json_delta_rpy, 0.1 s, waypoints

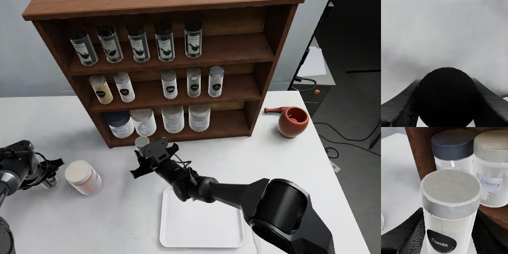R 388 136 139, 72 61 -33, 61 -78 -13, 42. L 342 467 104, 38 27 -88, 49 -87 -6, 42. Camera 9 -3 778, 58 -2 -81, -6 -100 -2

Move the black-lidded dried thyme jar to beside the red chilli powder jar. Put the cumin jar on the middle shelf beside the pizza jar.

{"right": {"position": {"x": 11.9, "y": -9.8, "z": 48.5}, "rotation": {"roll": 0.8, "pitch": -0.3, "yaw": 2.6}, "grip": 0.00}, "left": {"position": {"x": -34.5, "y": -18.6, "z": 1.9}, "rotation": {"roll": -0.3, "pitch": -0.5, "yaw": -1.2}, "grip": 0.00}}
